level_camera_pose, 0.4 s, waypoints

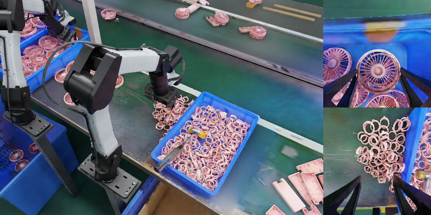R 8 688 627, 11 98 16, 83 0 -55, 70. L -480 726 1103, 20 90 37, 87 1 -50, 89. Camera 775, 0 75 66, 100 0 0
R502672407511598516583500445070 L380681526520590537587501450089

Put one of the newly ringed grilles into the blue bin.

L381687523521592533586499450077
